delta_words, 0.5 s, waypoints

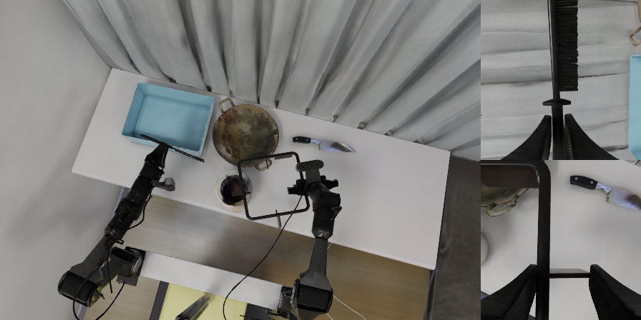R 223 1252 273, -7 89 44, 99 0 16, 46. L -244 1155 362, 41 4 91, -3 100 -3, 11. Camera 1484, 0 96 27, 100 0 0

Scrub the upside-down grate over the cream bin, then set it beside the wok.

R left 47 up 26 away 15 tipaway 5 ccw 2 tipleft 2 close 46 L right 60 down 6 near 23 tipaway 1 cw 10 tipright 1 close 11
